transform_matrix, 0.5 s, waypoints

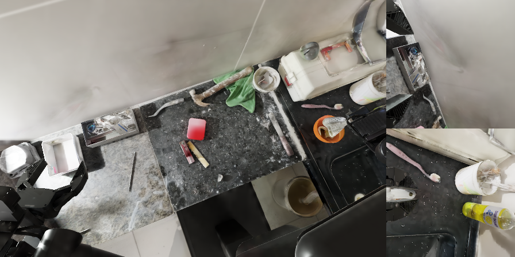R 208 -546 115, 10 -51 -85, -98 -18 0, 18. L 380 436 283, 76 -33 -57, -39 -92 0, 103. Camera 216 131 894, 20 -10 -97, -34 -94 2
right matrix: 0.156 -0.983 0.097 0.208 -0.837 -0.184 -0.515 -0.546 0.524 -0.001 -0.852 0.115; gripper: 0.018
left matrix: 0.521 -0.394 0.757 0.380 -0.220 -0.919 -0.327 0.436 0.825 0.004 -0.566 0.283; gripper: 0.103

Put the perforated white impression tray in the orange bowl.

right matrix: 0.155 -0.983 0.097 0.206 -0.836 -0.183 -0.517 -0.547 0.526 -0.001 -0.851 0.096; gripper: 0.000
